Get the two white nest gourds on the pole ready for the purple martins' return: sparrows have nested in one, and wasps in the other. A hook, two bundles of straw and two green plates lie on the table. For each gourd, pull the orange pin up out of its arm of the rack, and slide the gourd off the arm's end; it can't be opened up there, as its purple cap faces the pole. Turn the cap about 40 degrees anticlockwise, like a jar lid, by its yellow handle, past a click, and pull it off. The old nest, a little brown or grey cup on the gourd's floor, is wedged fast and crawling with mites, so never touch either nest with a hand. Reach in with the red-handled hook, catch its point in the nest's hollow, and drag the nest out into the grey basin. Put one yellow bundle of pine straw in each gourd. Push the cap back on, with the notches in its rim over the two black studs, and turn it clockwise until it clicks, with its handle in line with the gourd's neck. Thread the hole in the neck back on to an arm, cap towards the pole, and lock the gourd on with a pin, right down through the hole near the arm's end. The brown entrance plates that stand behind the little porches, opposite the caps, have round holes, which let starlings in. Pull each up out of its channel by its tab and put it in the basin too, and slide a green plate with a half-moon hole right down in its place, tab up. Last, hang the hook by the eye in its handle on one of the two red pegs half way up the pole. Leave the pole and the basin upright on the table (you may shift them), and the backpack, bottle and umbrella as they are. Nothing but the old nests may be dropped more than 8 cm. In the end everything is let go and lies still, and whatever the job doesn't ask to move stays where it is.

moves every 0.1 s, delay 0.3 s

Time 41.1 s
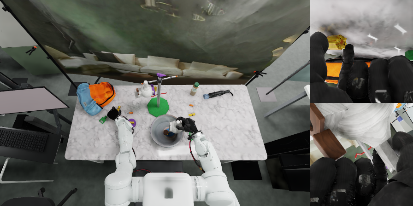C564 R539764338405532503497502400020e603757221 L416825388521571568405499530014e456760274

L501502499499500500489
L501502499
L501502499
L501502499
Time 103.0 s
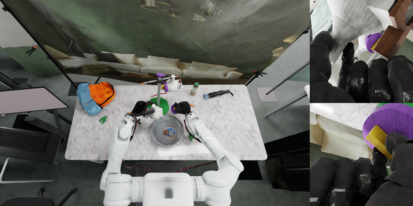C564 R542784375445582516510526404010e613748265 L500732354598517493507498600021e435763247

R488452470513490530494
R487452470513490531494
R486458474511491527494
R486465479509493523494
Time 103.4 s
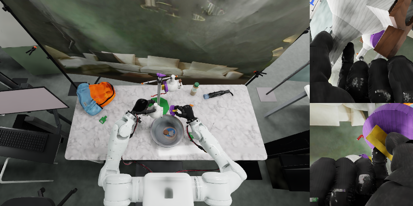C564 R536763362412545517508549413010e615750256 L501727353597524492509497600021e432762251

R483476487506495516494e479514500
R481486492503497510494
R484494498502499505494
R485498501
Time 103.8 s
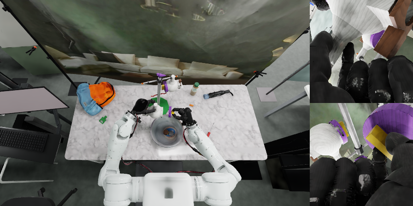C564 R529745351400505509497563422010e608756254 L501727353597524492509497600021e432762251

R491500501
R497499500
hold
hold
